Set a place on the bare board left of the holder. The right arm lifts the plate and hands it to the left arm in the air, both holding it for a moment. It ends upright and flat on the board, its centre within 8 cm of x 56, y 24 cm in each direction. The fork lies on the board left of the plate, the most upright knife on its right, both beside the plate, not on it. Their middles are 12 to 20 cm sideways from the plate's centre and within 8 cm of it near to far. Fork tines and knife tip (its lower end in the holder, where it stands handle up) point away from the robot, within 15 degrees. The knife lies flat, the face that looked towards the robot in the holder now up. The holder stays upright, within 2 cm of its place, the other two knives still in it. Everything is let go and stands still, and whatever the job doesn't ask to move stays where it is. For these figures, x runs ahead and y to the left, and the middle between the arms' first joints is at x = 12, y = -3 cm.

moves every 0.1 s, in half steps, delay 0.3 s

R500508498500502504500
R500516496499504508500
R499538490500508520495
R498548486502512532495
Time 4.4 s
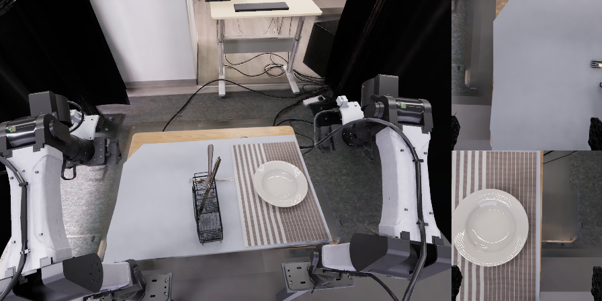C551 R579620358499589547600498506094 L415620346498588548600498508094

R496554483507518543491
R491550487511518547493
R487552490515518550491
R485552494514518552493
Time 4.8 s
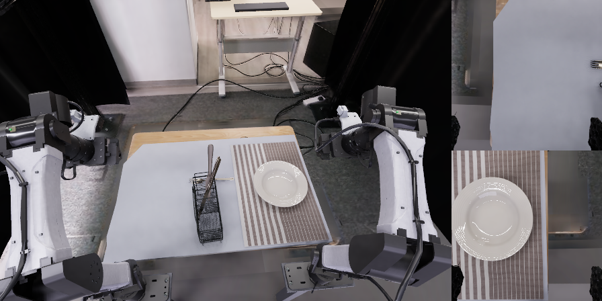C551 R581629356494591541600506501091 L415620346498588548600498508094

R483552494514516552491
R484548496514516552493
R484548496516516552491
R484548496516518552493
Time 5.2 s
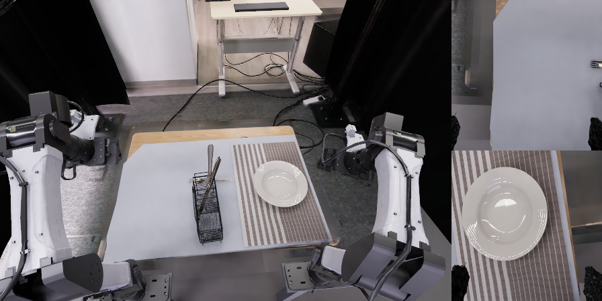C551 R582641351481589541596526490083 L415620346498588548600498508094

R485548494516518552491
R485546494517516550493
R487546494515516550491
R488548497514516552493
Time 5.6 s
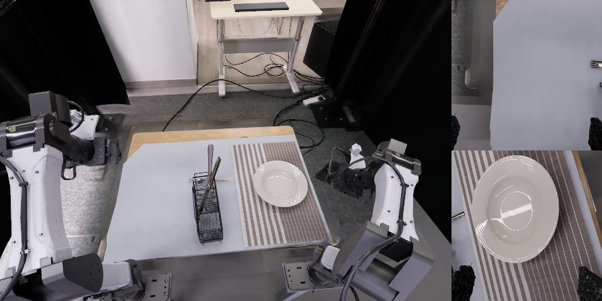C551 R582656348463581545583551477074 L415620346498588548600498508094

R491554495514516552491
R491548495515514548493
R490528501516508534495
R492518503517506528493
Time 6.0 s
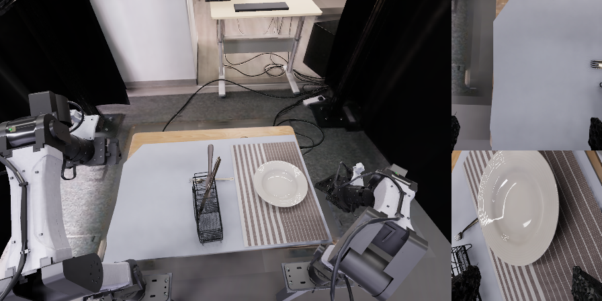C551 R582668344451571551565569468066 L415620346498588548600498508094

R494514503517506526493
R494516499513508528495
R492512499511506523500
R492504501512506519500
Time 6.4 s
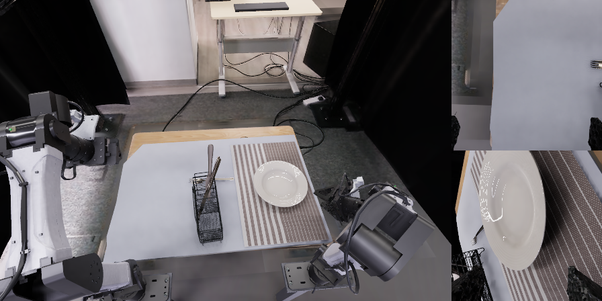C551 R582676343443561555550579465059 L415620346498588548600498508094

R492498501512504515500
R490498499510504517495
R490500499510504517505
R490502497508506519500
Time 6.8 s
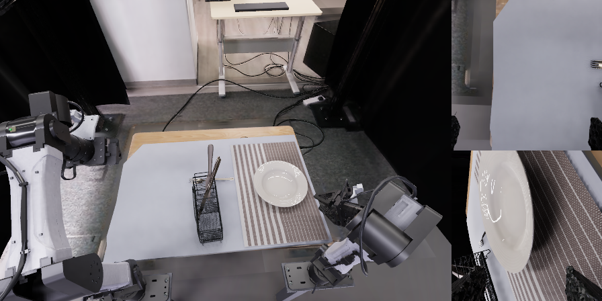C551 R582681342440556558542583464058 L415620346498588548600498508094

R490502497508506519500
R492496499508506517500
R490490501509504513500
R490486503509502511500
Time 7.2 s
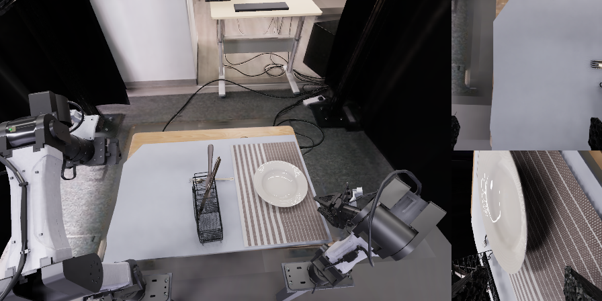C551 R582683341439552559538585464056 L415620346498588548600498508094

R490486501507502511500
R490486501507502511500
R490486501507502511500
R490488501505502511500
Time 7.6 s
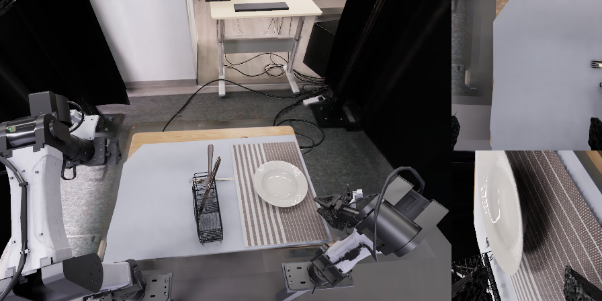C551 R582684341438551560536586464056 L415620346498588548600498508094

R490490499501502510500
R490494497499502508500
R492496495497502506500
R494498495
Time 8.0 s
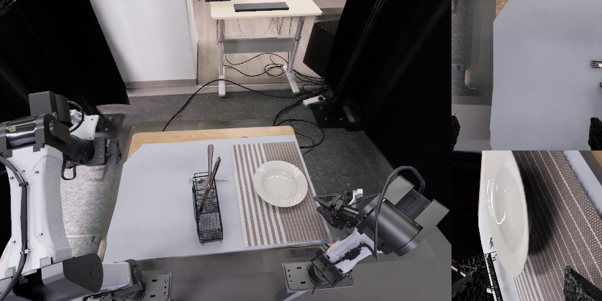C551 R582683342438548562535588467056 L415620346498588548600498508094

hold
hold
hold
hold
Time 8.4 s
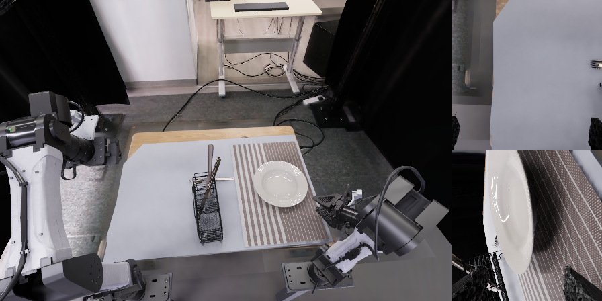C551 R581683341437546562532589467056 L415620346498588548600498508094

R495506506
R489512513
R475526527
R469534543505500494500
R467536557507500493490
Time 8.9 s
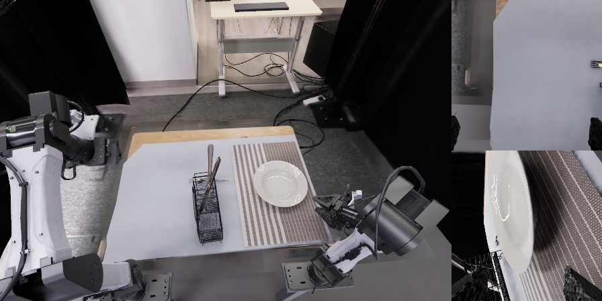C551 R580683341436546562530589465056 L415620346498588548600498508094

R478534568509504491490
R488524575511506489482
R491518580513508489486
R502508573513510489491
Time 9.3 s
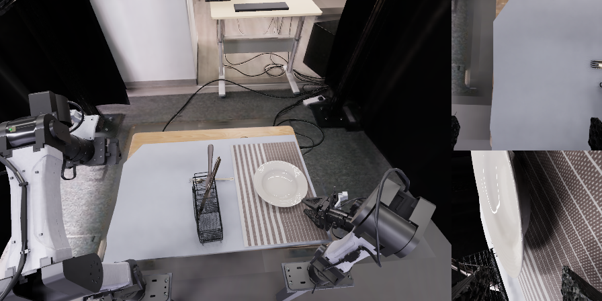C551 R571690343433547558529588462050 L415620346498588548600498508094

R507508563513510489500
R517504550511510489500
R518502538510508487500
R519500530510506487488
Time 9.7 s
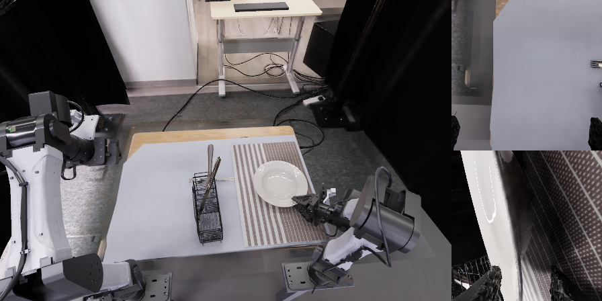C551 R565693349432546558528589463037 L415620346498588548600498508094

R515502524508504487488
R512504519508502487492
R512504519506502487500
R510504517505502489500
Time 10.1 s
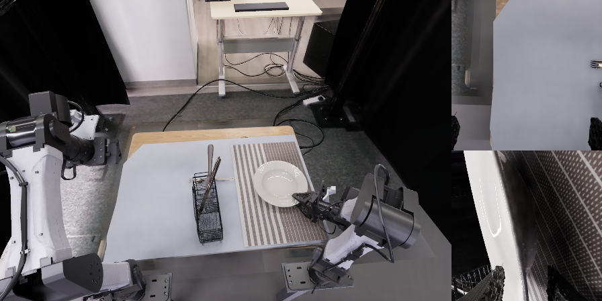C551 R566693352434545561526589463030 L415620346498588548600498508094

R509502513505502492500
R507500511505502494473
R505498507504500496473
R502498502502500498488
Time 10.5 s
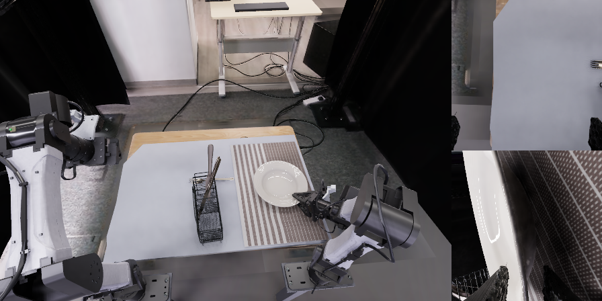C551 R566694353436546562530588464027 L415620346498588548600498508094

R500498500502500500494
R500498500502500500494
R500498500502500500494
R500488502
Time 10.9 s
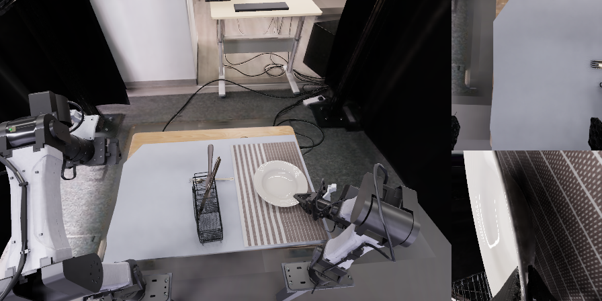C551 R567694354437547562531588465006 L415620346498588548600498508094

R498476502
R498448504 L504500500500500496500
R495420506 L508498501501498492500
R493420509 L508500501501498492500
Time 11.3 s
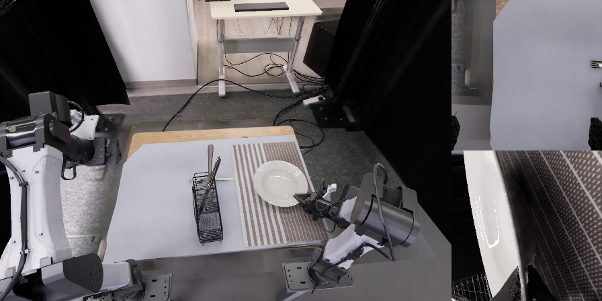C551 R567694354438547563531588465006 L415620346498588548600498508094

R488402515507494507494 L516498500502498486500
R486392517507492511494 L522496500502498480500
R484376514509492509494 L526496499501496476500
R484392514511492509494 L522496498500496480500
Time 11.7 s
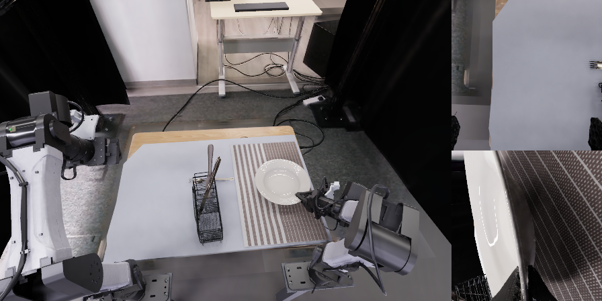C551 R568688353442552563534586461006 L415620346498588548600497509094

R483390512511492511494 L525496497500496478493
R479388508509492511494 L527496495499494474493
R481370512511492509494 L531496495500494468500
R483382512515492508494 L525496495499496474500
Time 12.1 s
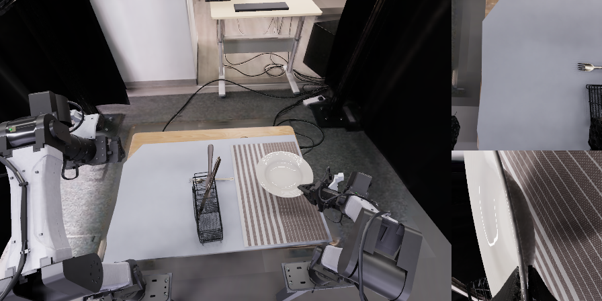C551 R568678355442552563534585461006 L418620347504587550599490509093

R483378512515492508494 L529496493499496472500
R479380508513492510494 L533496494497496470500
R477364507513492510494 L537496492498494466500
R479376508517492508494 L529498491497494472500
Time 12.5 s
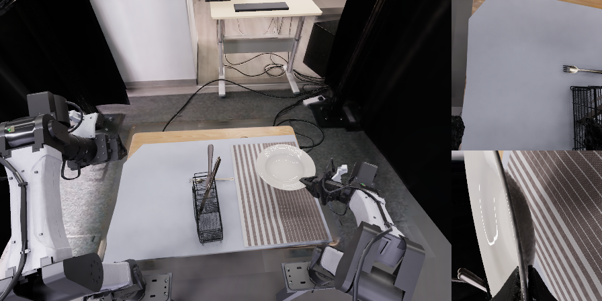C551 R567667356442553562533585459006 L420619347512585551597480511087

R479374506517492506494 L531496491497494472493
R478374502515492508494 L535494490497494470493
R475360503515492508494 L539490490498494466500
R477376504517492506494 L533492490497496472500
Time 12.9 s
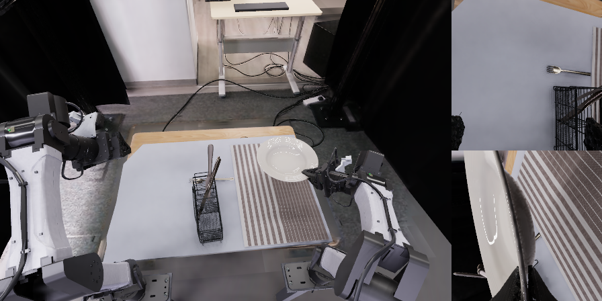C551 R567656357441553561533585458006 L424618347520583552594469513086

R468378500517490506494 L537486490499496470500
R460380498515490508494 L544482489500496468500
R458376497515488508494 L546482487500494466500
R448370500517488506494 L554474488500494464493
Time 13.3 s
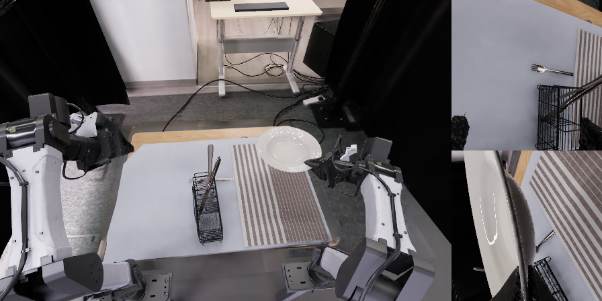C551 R566645359441553561532585458006 L427618348528581552590459516081

R437374501517488506494 L560466489500494460493
R440392499515488508494 L557464490502496464500
R432402498515488508494 L561460491504496464500
R428406500515488506494 L563456491504496464500
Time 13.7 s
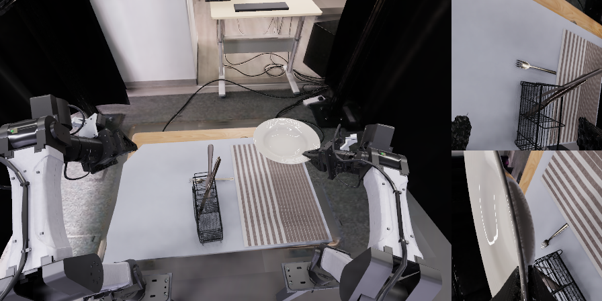C551 R561634360439553560534585459006 L431617347536578552582448521076

R427408502518488504494 L561456493506498466500
R421404505521488506494 L559454495504496466494
R420408509523490507494 L559454495504496466494
R414410515525490507494 L561454495504496464500
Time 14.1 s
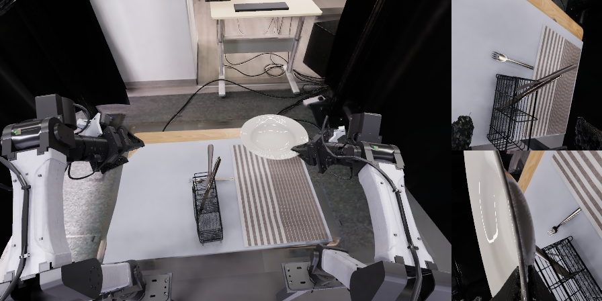C551 R550628359435554554535584458006 L438614347546572552573436524074

R439412519529494507494 L545460493505498472500
R441404526533496508494 L545458495505498472500
R433398527535494510494 L547456495505498470500
R416394529537492510494 L557452494504498468500
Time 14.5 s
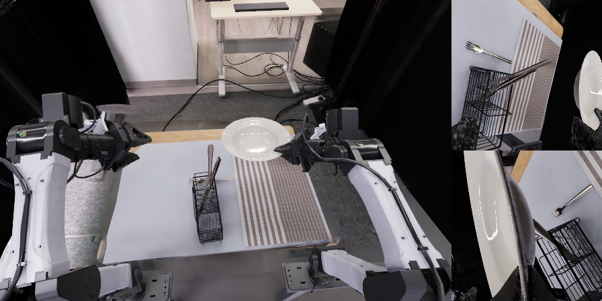C551 R536627357432557545539581457006 L445610347553566553563427527069

R431394524537492512494 L545458493505498474500
R435392525537494514494 L541456495507498475494
R441390528536496516494 L537460494507498477494
R436388531538496516494 L539462494507500477500
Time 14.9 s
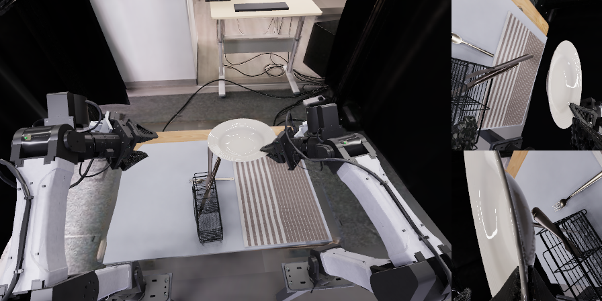C551 R526626357431559541543580458006 L451607347559560553553421530069

R437386527538492518494 L537460494506500479500
R447386526538494518494 L531462493506500481500
R463388526538498518494 L523466493508502485500
R467388524538498520494 L521470492508502487500
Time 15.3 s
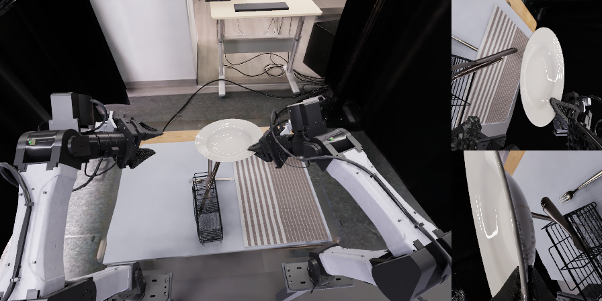C551 R517626357430560538546579459006 L456604347563555555545417532063

R469390523538498520494 L521472492507502489500
R467390524538498520494 L523472491507504489500
R465388524538496520494 L521470490509504489500
R465388524538496522494 L519472490509502491500
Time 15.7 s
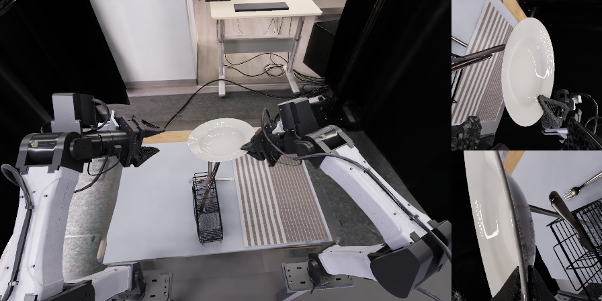C551 R513625357430561537547579460006 L458603348565552556540415533063

R467386524538496522494 L519472490509502491500
R469388523538498522494 L517472490509504491500
R473388523536498522494 L513474491509502493500
R477388522536498522494 L511478493509504495500
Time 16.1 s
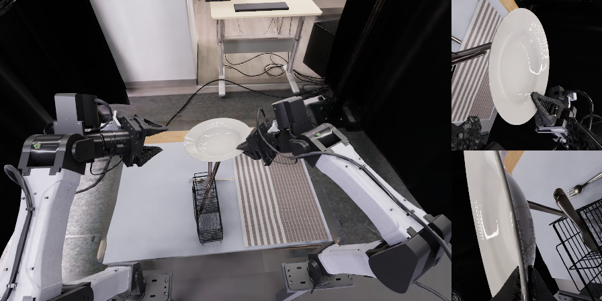C551 R510625358430561536548578460006 L460602348566550556537413534063

R481388522536498522494 L509478491509504495500
R484390520536498522494 L509478491508504497500
R484394520536498522494 L509478491508504497500
R484394518536498522494 L509480491508504497500
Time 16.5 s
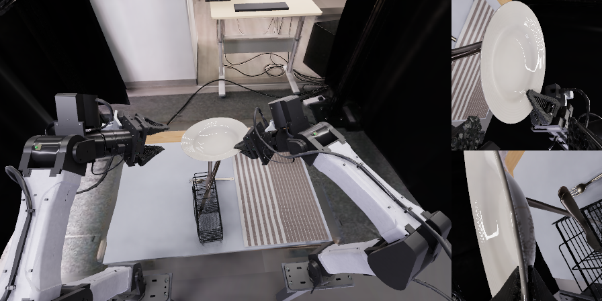C551 R508624358430561536548578461006 L460601348567549556535413534063

R486402519534498522494 L507484493506504497500
R488418515530498519494 L505490494
R491438509523498515494
R496456504515498510494
